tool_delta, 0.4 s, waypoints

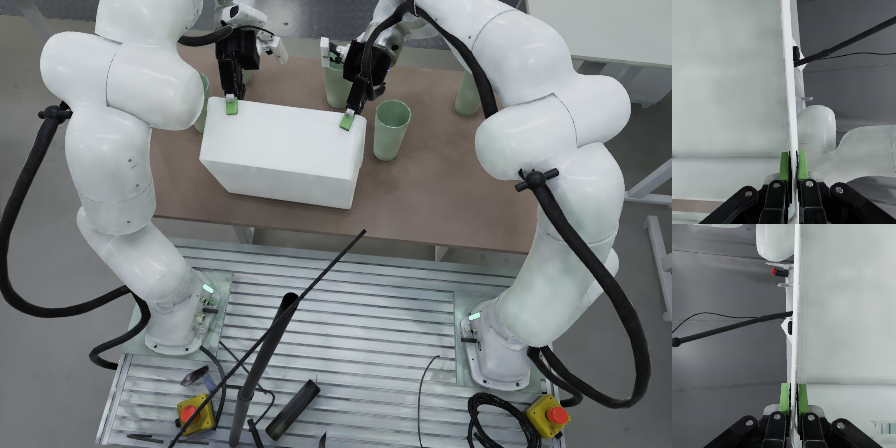R 35 705 567, -38 28 -88, 2 96 29, 4. L -210 708 605, 2 29 -96, -4 -96 -29, 5. Camera 974, 2 90 43, 100 -2 0

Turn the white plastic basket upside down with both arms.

R525516464524496505496 L491489466477505496495
